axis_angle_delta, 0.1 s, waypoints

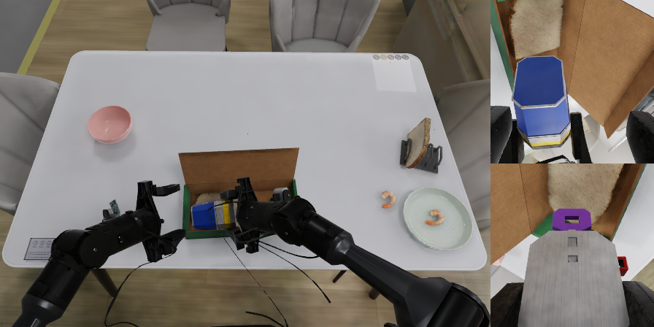R 275 22 177, 36 53 -77, -87 -12 -48, 62. L 260 131 229, 54 -50 -68, 81 9 58, 79. Camera -3 -5 896, 49 -1 -87, -1 -100 1

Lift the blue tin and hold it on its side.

right position: 2.6 1.0 2.0; rotation: 0.30 -0.95 0.00 7.0; gripper: 5.1
left position: 0.0 0.0 0.1; rotation: 0.24 -0.92 0.30 1.0; gripper: 8.0
